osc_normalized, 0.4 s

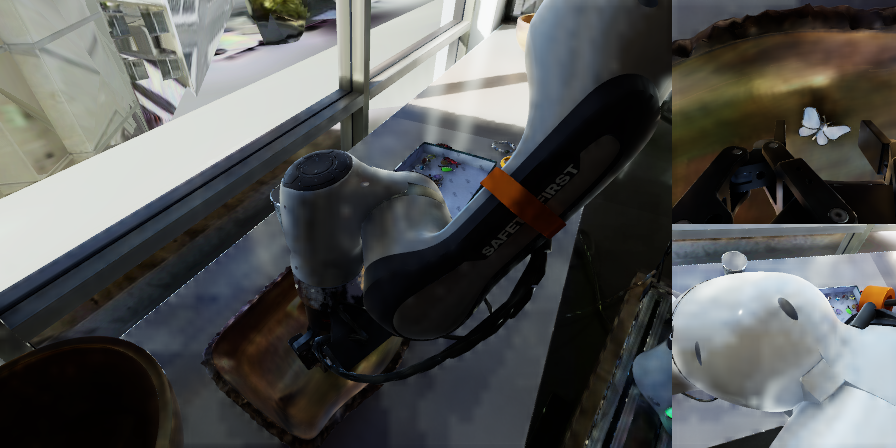R 422 368 45, -1 -1 -100, 14 99 -1, 57. Camera 203 568 574, 54 -53 -66, -72 -69 -4

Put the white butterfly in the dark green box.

[0.001, -0.001, -0.056, 0.000, 0.000, 0.000, -0.30]
